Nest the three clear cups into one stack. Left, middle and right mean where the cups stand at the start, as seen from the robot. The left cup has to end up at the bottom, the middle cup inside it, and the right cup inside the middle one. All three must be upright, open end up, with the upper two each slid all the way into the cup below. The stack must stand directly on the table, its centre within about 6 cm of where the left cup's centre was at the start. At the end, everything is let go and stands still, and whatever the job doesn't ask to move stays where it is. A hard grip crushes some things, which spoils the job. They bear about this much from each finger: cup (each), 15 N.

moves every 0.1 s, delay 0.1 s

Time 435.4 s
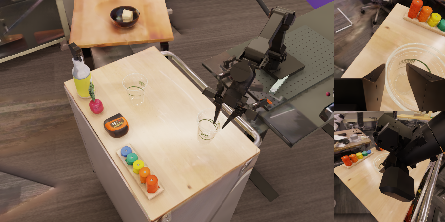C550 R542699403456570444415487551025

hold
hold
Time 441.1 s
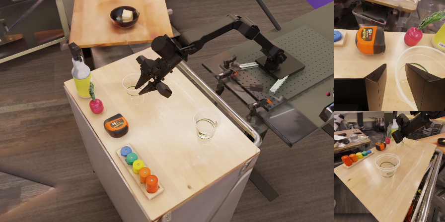C550 R473703446428560466450489586013

R500499500500500500492
hold
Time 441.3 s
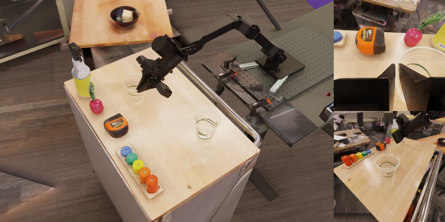C550 R473703446428560466450489586003

hold
hold
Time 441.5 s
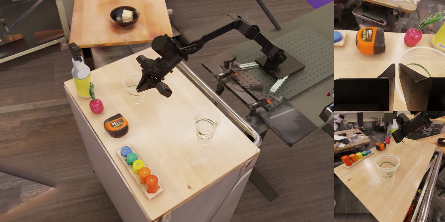C550 R473703446428560466450489586003

hold
hold
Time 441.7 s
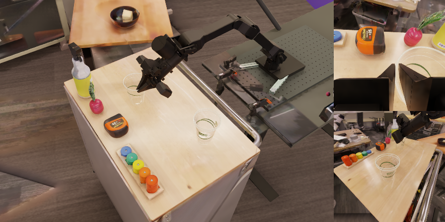C550 R473703447428560466450489586003

R501493500
R502487501500499501500
R506471499499497503500
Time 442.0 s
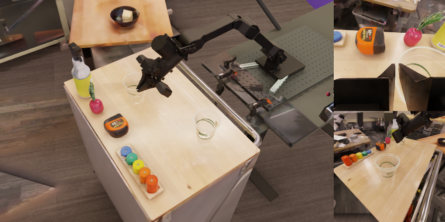C550 R473701447428560466450488586003

R508460499498496504500
R516452495497496504500
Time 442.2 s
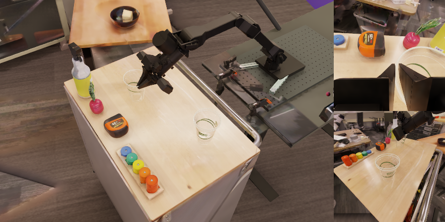C550 R475693447427558463448488585003

R522449492497496504500
R530455486498496503500
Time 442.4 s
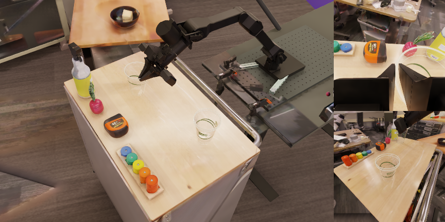C550 R478683446426555460446488583003

R535458482498496503500
R532470482498497502500
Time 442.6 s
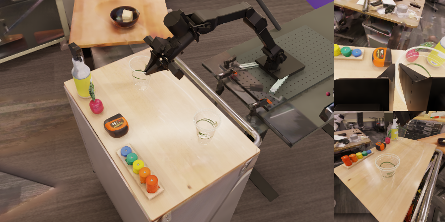C550 R485675442427553457443488582003

R526480484499498502500
R513491492
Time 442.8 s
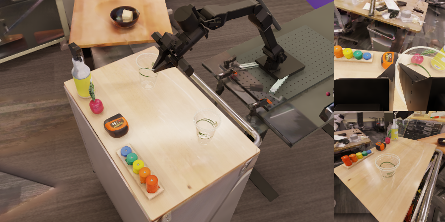C550 R491670438427551455442488581003

R505497497
hold
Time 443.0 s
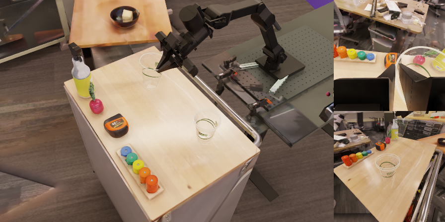C550 R492669437427551455442488581003

hold
hold
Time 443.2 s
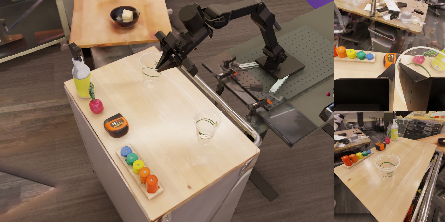C550 R492669438426551455442488581003

hold
R518500486501495497500
R560499456504486493500
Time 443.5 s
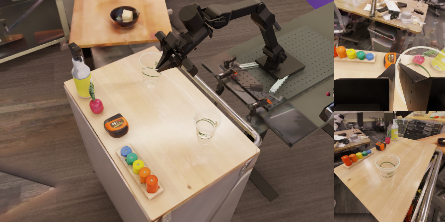C550 R493670437428552455441488580003

R595499439506479490500
R586499451506482492500
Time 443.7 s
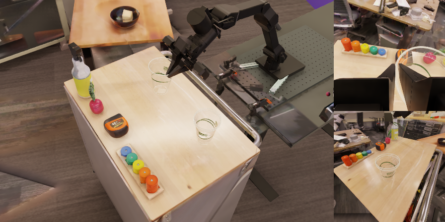C550 R512669423439559447429489570003

R541499480503492496500
R507501499
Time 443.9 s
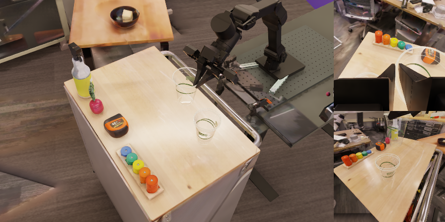C550 R524669417446562444423490563003

R498500502
hold
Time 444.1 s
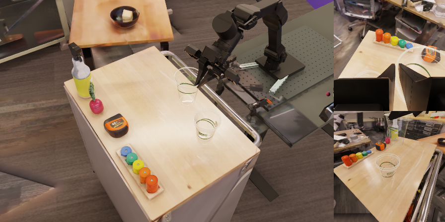C550 R523669418445562444424490564003

hold
hold
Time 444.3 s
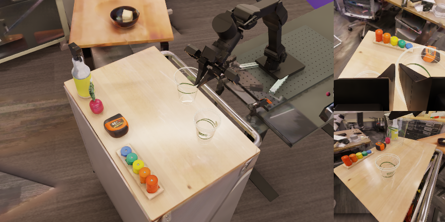C550 R523668418445562444424490564003

hold
R505500496500498500500
R509501493
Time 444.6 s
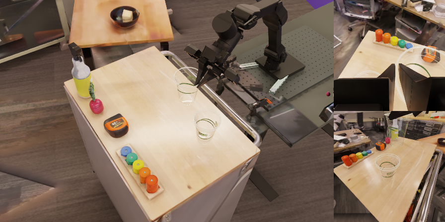C550 R523669418445562444424490564003

R512501490500497500500
R512501490500496501500
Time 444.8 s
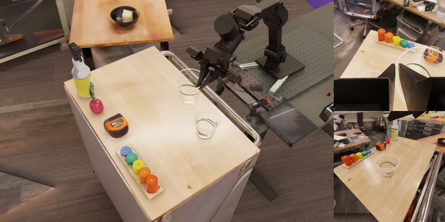C550 R526669416447563443422490562003

R512500491500497501500
R511501491501497500500
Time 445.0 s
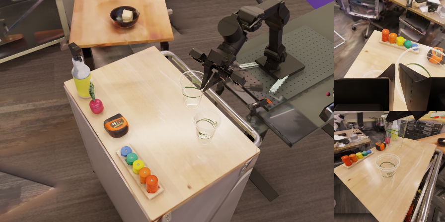C550 R528669414447562442421490561003

R512500490501497500500
R511501490500497500500
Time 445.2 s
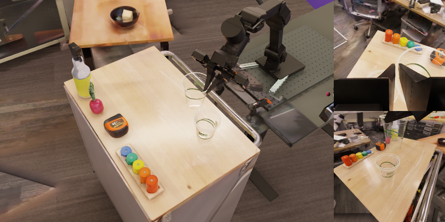C550 R531669412449562441420490559003

R511502491500497500500
R511503491500497500500
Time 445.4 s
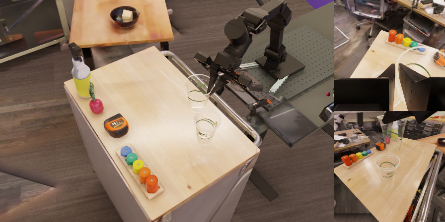C550 R533670410450563440419490557003

R511501491500497501500
R512502490500497500500
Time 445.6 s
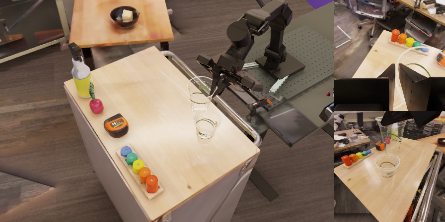C550 R535670408451562439417490556003

R512502490500497500500
R512502491500497500500
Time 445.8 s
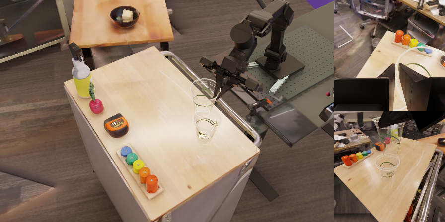C550 R538670406453562438416490554003

R507502494
R505505496500498500500
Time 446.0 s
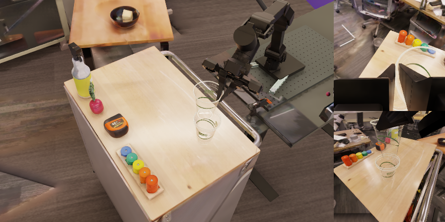C550 R540671405454563437415490552003

R506508495
R507510494500498500500
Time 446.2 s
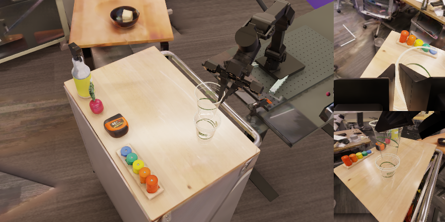C550 R540672404454563437415490552003

R504511496
R501513499
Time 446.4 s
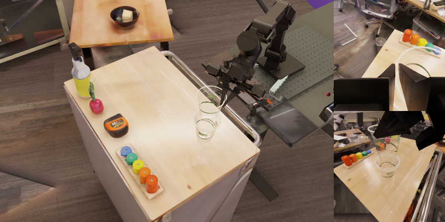C550 R542674403455562436414490551003

R499515500
R500514499
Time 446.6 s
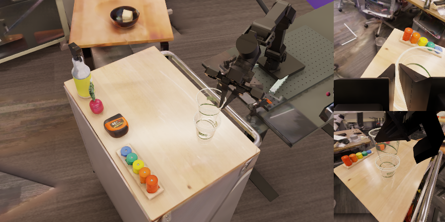C550 R541678403455563436414490551003

R500515500
R499515500
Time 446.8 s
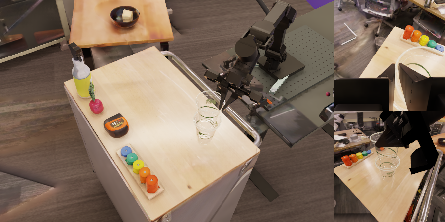C550 R541680403455562436414490551003

R499515500
R500513499
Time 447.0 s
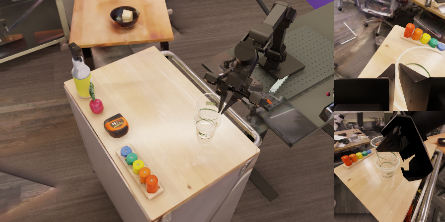C550 R541683403455563436414490551003

R500508500
R500507500
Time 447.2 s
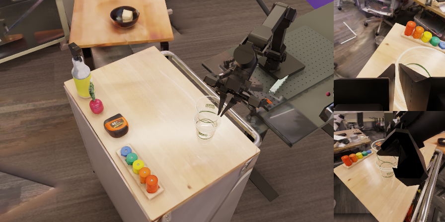C550 R541686403455563436414490551003

R500509500
R500510500
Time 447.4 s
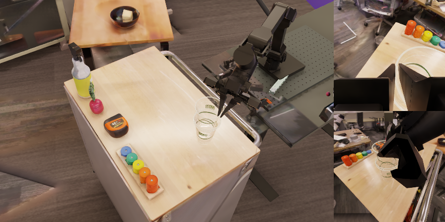C550 R541687403455562436414490551003

R500508500
R500507499
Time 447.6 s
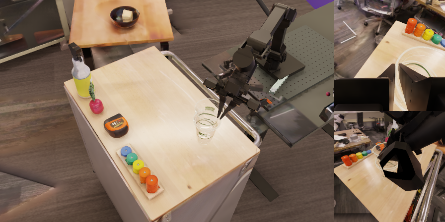C550 R541689403455563436414490551003

R500507500
R500505500
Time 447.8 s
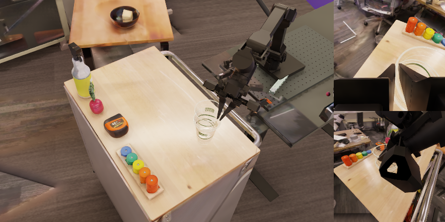C550 R541690403455562436414490551003

R499505500
R500504500
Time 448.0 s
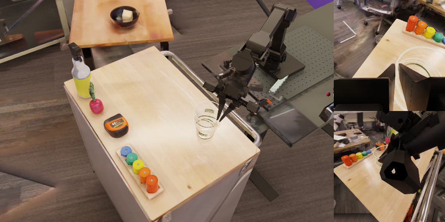C550 R541691403455562436414490551003

R500504500
R500505499
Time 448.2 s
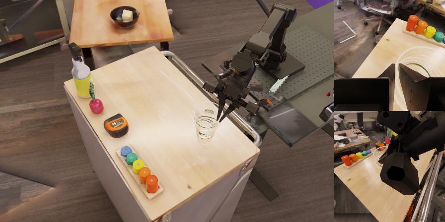C550 R541693403455563436414490551003

R500504499
R500503500
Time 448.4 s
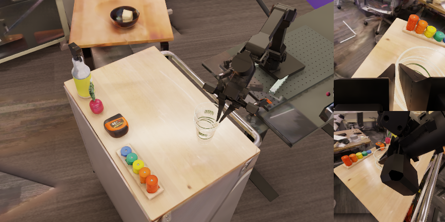C550 R541693403455562436414490551003

R500505500
R500504500
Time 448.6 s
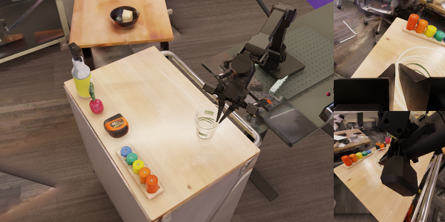C550 R541694403455562436414490551003

R500504500
R500504500
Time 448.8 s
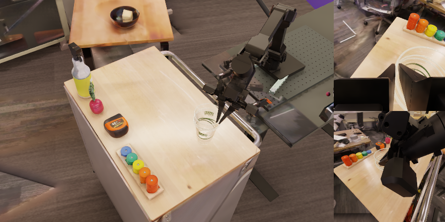C550 R541694403455562436414490551003

R499505500
R499505500
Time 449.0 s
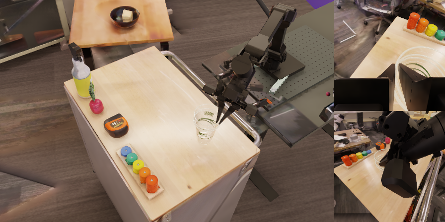C550 R541695403455562436414490551003

R499505500
R500503500
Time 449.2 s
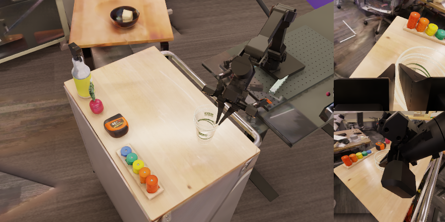C550 R541696403455562436414490551003

R500503500
hold
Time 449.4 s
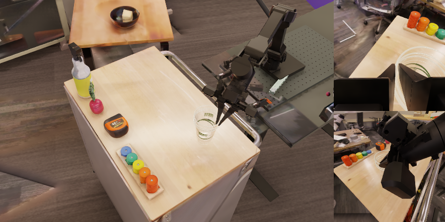C550 R541696403455562436414490551003

hold
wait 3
R500500500500500500523
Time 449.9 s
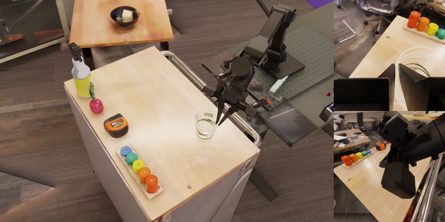C550 R541696403455562436414490551003

R500501501500500500523
R500501500500500500514
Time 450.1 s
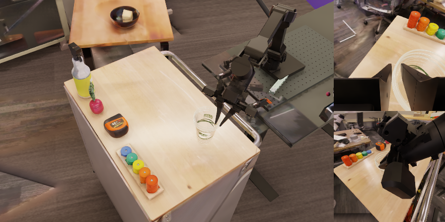C550 R541696403455562436414490551028

R500500500
hold
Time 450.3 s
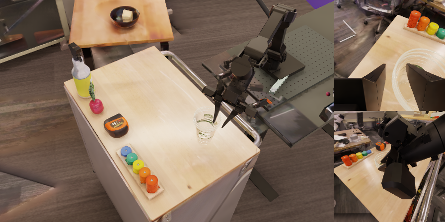C550 R541696403455562436414490551025

hold
hold
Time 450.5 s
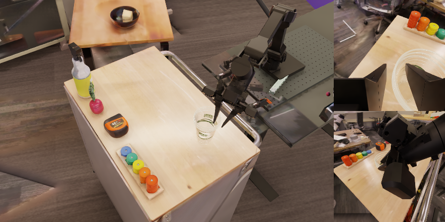C550 R541696403455562436414490551025

hold
R501497501
R501491501
R504480507
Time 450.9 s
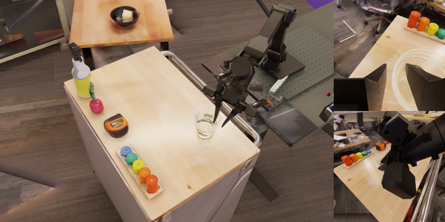C550 R541695403455562436414490551025

R507473512
R512464521
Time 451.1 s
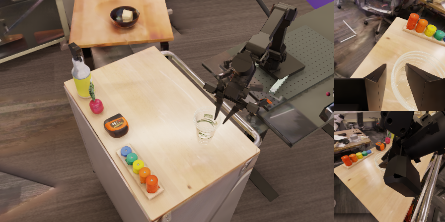C550 R543690405455562436414490551025

R516461528
R516468527
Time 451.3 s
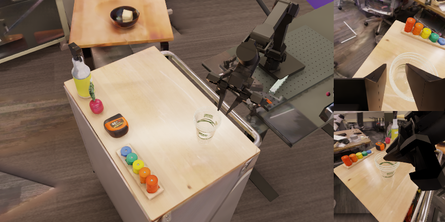C550 R546682410455562436414490551025

R514476523
R507489513
